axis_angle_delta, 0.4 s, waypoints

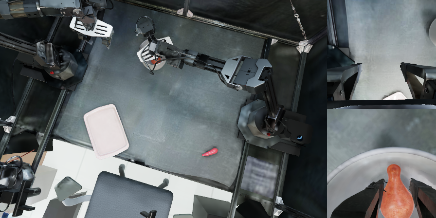R 174 88 59, 32 31 -89, 71 -71 0, 24. L 95 280 169, 1 -4 -100, 2 -100 4, 66. Camera -234 -83 960, 18 5 -98, 28 -96 0

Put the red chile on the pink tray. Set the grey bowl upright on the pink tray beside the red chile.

right position: -4.9 -4.6 8.6; rotation: 0.18 -0.03 0.98 3.2; gripper: 2.9
left position: 0.4 -1.6 -0.1; rotation: -0.12 0.23 0.96 1.3
